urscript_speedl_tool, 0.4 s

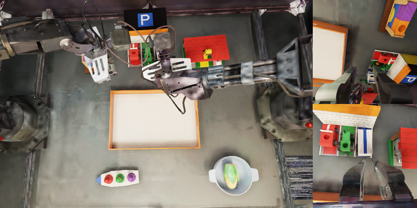R 22 656 299, -2 77 64, 98 -10 16, 14. L -149 592 259, 31 95 10, -26 -2 97, 31. Camera 725, -2 98 22, 100 2 0

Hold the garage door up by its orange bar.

speedl(in_tool([-0.015, -0.006, 0.015, 0.01, 0.03, 0.15]), a=5) # right
rq_move(204) # right
speedl(in_tool([-0.019, 0.050, 0.006, 0.03, 0.03, 0.07]), a=5) # left
rq_move(128) # left
